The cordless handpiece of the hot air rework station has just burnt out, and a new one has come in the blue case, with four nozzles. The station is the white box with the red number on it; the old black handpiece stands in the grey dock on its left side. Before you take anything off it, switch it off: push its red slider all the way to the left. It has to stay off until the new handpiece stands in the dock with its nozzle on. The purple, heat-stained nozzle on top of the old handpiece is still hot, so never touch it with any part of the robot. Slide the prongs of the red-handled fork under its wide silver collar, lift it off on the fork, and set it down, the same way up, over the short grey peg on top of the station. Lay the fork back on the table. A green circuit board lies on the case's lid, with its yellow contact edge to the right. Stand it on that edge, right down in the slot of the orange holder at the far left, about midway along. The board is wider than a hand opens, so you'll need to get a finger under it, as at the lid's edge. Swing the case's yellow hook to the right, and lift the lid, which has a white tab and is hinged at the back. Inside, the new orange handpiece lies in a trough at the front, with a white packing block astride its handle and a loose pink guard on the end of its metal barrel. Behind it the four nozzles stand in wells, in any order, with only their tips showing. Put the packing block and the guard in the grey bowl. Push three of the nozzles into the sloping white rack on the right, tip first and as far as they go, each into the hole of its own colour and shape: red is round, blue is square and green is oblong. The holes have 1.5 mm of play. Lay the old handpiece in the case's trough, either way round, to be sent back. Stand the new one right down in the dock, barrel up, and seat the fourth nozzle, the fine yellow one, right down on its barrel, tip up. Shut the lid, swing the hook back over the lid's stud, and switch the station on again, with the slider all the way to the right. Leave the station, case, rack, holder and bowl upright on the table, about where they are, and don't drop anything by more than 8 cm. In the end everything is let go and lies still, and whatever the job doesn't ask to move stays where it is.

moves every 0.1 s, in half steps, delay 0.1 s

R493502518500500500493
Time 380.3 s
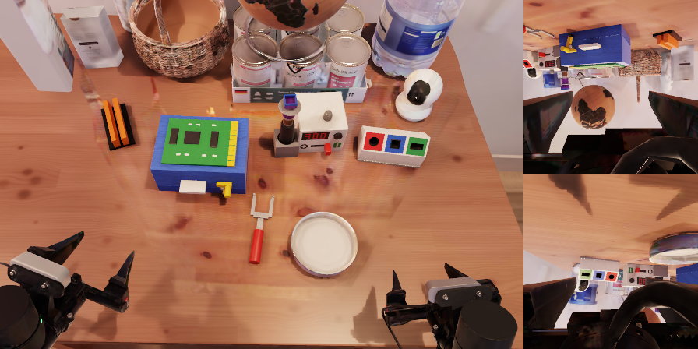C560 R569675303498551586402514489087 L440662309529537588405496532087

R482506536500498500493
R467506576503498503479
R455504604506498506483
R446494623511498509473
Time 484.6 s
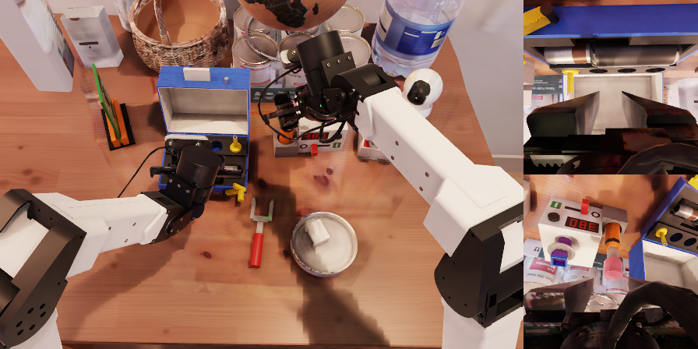C560 R518654373484581556406506465043 L471682365500553585400498501024

R497508503 L489490503
R503508500 L496490504
R501508501 L496490504
R501508501 L496492504
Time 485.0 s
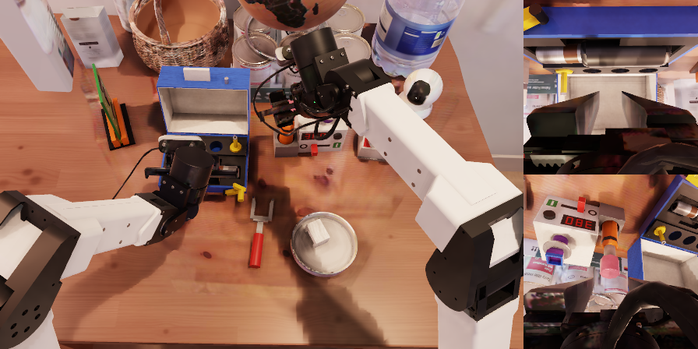C560 R518654373485582556406506465043 L470682365500553585400499500024

R501508501 L496492504
R500506500 L497492503
L499496501
hold
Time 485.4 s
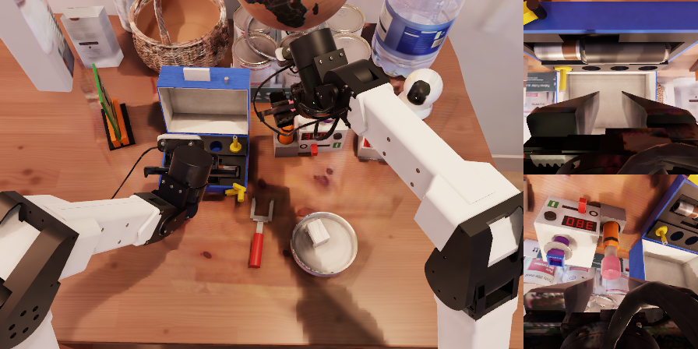C560 R518655374486582556406507466043 L470681365500553585400499500024

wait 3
R495518513
R494536525
R491544531
R492536532
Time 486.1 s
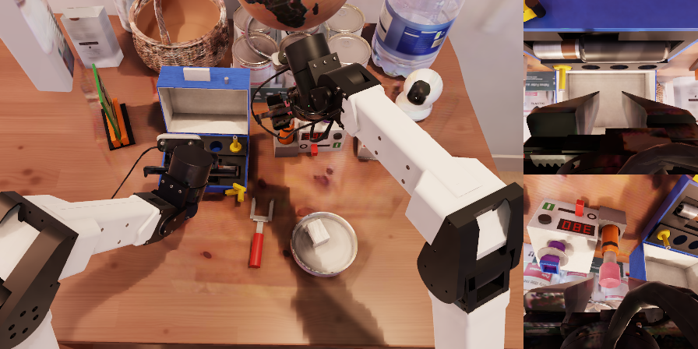C560 R517662376487583554406507467044 L470680365499552585400499500024

R494514522504500502475
R498500513504498502475
R498492507503498500486
R500494506503498500490
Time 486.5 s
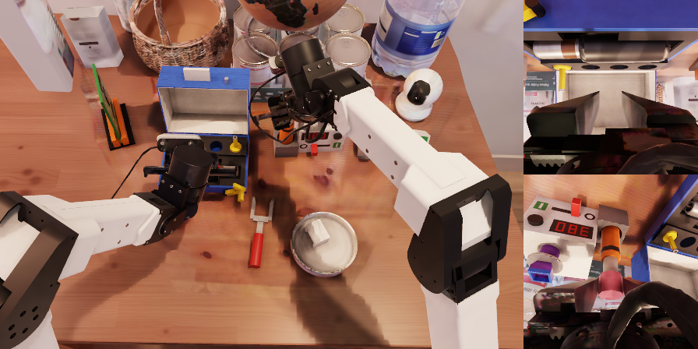C560 R516665379487582555406507467030 L470680365499552585400499500024

R500496503503500500490
R500496503501500501490
R501496501
R501496501
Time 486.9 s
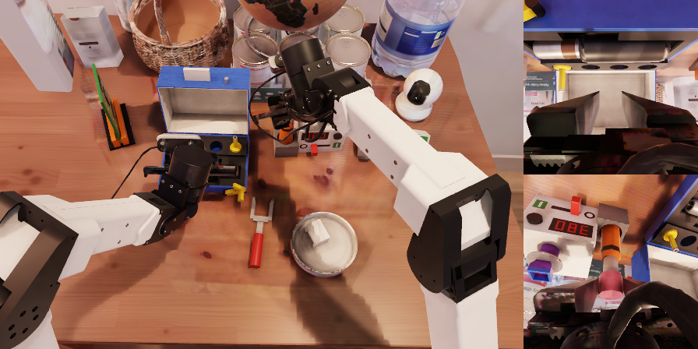C560 R516665379486582555406507467030 L470680365499552585400499500024

R499496501
R499496501
R500496500
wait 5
R500478500
R500456500
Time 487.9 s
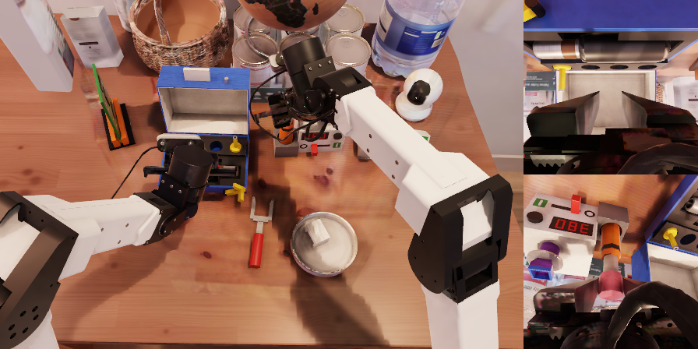C560 R516663379486582556406506467030 L470681365499552585400499500024

R502444493
R505452482
R514482454493496496490
R519502433496494496490
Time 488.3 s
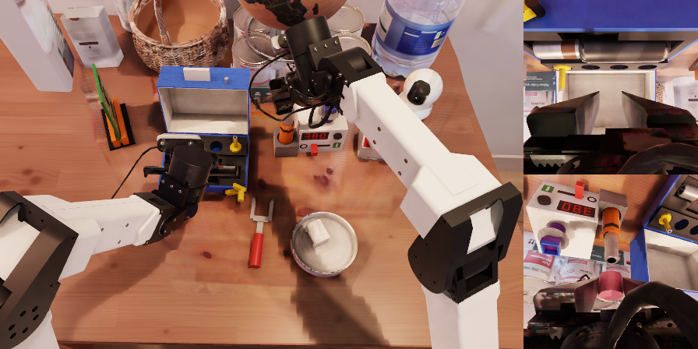C560 R517653377486582556406506467030 L470681365499552585400499500024

R525524404497494497490 L522502506
R527536389499492499490 L546506511
R530538380499492499490 L577510515501502499500
R530534380500492500490 L590514516
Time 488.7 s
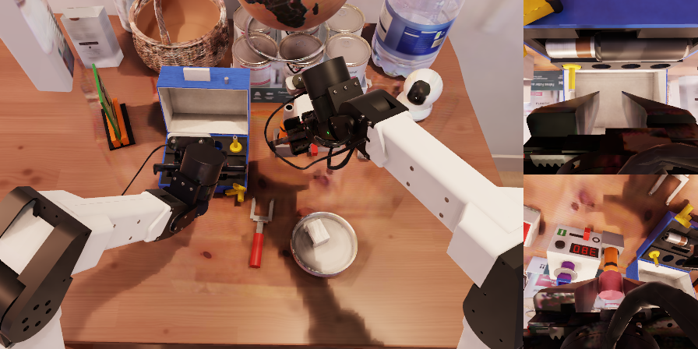C560 R523658358486584553407507463030 L476681367500551586400499500024

R530536380500490500490 L567518524
R530538380499490501490 L537522531
R528542385499492501490 L509524536
R528546390499492499490 L499524537
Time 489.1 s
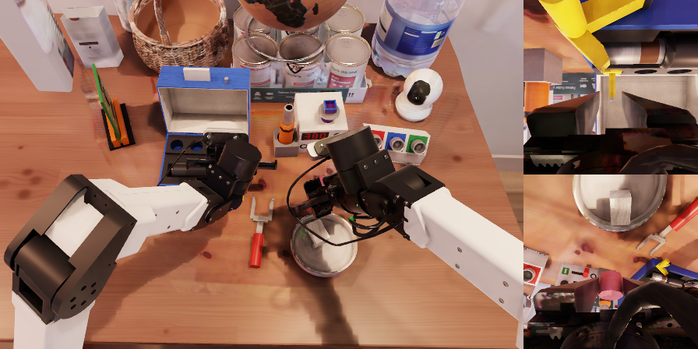C560 R531667331482584551410507457030 L488685374500551586400499501024

R520562417 L498514521
R516574441500496500490 L503506506
R508564473 L506500500500502500476
R500544494 L506500500500502500476
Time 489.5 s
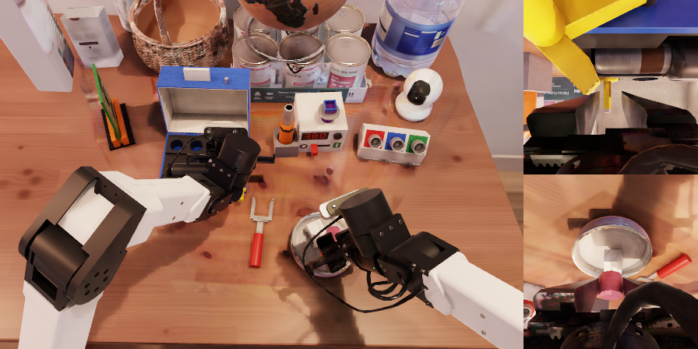C560 R535680318482586548412507454030 L487687377499551586400499499011

R494520506 L506502500500502500490
R497506503 L497502500500500500494
L497502500500500500494
L499502501500500500494
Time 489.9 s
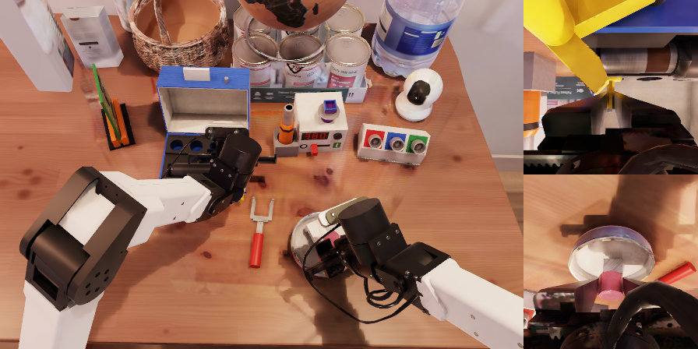C560 R534682318481584550411507454030 L488687376500551586400499500007

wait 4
R500516497 L501484499
R500528497 L501470499
R499536499 L500442500
R497536503 L500420500
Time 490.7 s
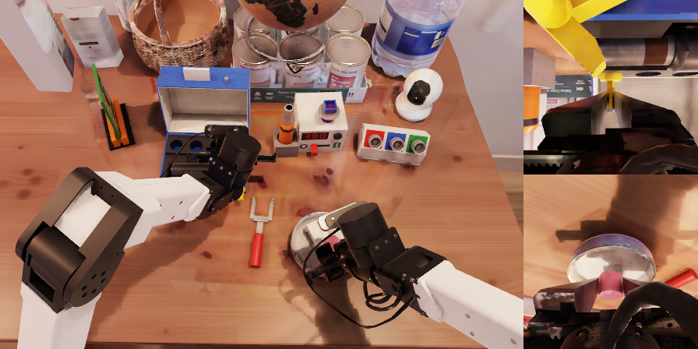C560 R535686318481585549411507454030 L488684376500552586400499501007

R496532504 L516402499500506500494
R496526504 L530394499499512501494
R498514504 L558390497499526501494
R499504501 L579388496499536501494
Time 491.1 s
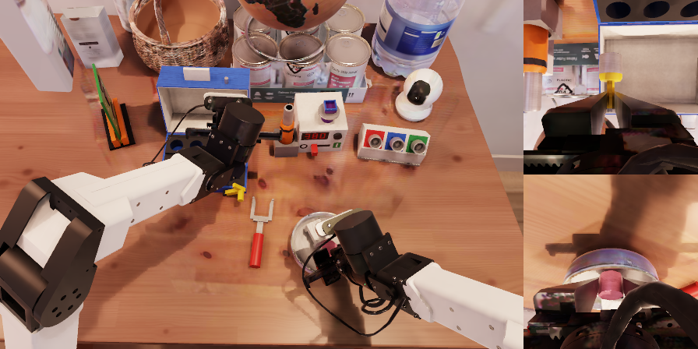C560 R534692318481585549411507454030 L493662378506550586400499507007

R499500501500500500514 L585402496499536501494
R500500500500500500512 L578414498497534503494
R500500500500500500507 L566462503497524503494
L558504506496514504494
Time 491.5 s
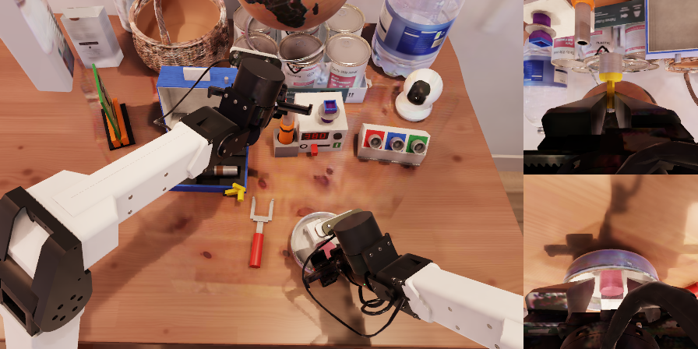C560 R534692318481585550411507454040 L506645379522549584403500526007

R502482496 L548528507494506503494
R503464492 L539526507
R503440492504510504500 L521510505
R504426490507518507500 L508500500
